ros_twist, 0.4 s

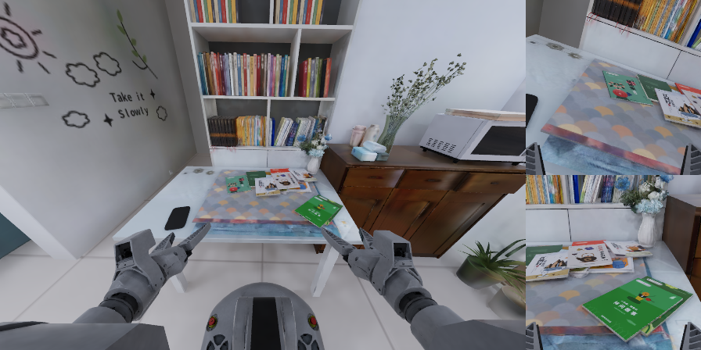R 219 -258 202, 94 -1 -34, -1 -100 -1, 119. L 217 253 202, 94 -2 -34, 9 -95 31, 119. Base. Camera -119 24 609, 87 -2 -49, -1 -100 2

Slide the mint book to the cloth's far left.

right_twist: {linear: {x: 0.000, y: 0.000, z: 0.000}, angular: {x: 0.00, y: 0.00, z: 0.00}}
right_gripper: {position: 0.119}
left_twist: {linear: {x: 0.000, y: 0.000, z: 0.000}, angular: {x: 0.00, y: 0.00, z: 0.00}}
left_gripper: {position: 0.119}
cmd_vel: {linear: {x: 0.052, y: 0.000}, angular: {z: -0.004}}
